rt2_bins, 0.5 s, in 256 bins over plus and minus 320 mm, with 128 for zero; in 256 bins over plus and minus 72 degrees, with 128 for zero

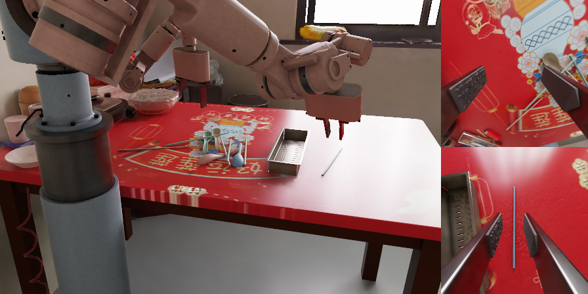R 704 -104 95, 46 26 -85, 52 -85 2, 30. L 466 348 112, 9 5 -99, 30 -95 -2, 82. Camera -105 -867 493, 45 81 -38, 87 -49 0

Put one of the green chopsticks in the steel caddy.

0 128 128 128 128 128 128 160 108 87 106 125 137 83 0
